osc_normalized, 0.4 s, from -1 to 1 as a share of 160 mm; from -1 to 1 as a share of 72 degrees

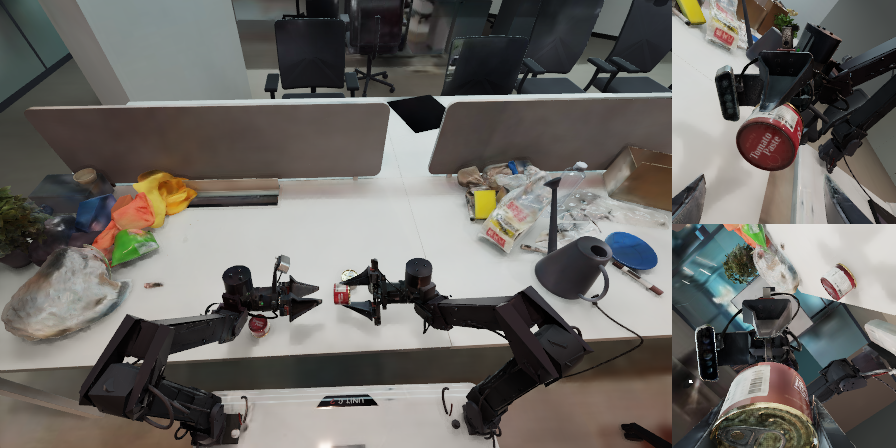R 250 -6 161, 5 99 -11, -63 -5 -78, 52. L 245 67 166, 10 -99 -8, -78 -12 61, 69. Camera -98 33 835, 65 -3 -76, -3 -100 1

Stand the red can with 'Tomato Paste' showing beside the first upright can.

[0.006, 0.008, 0.006, 0.027, -0.031, 0.023, 0.75, -0.001, -0.037, 0.009, -0.019, -0.033, -0.031, -0.60]
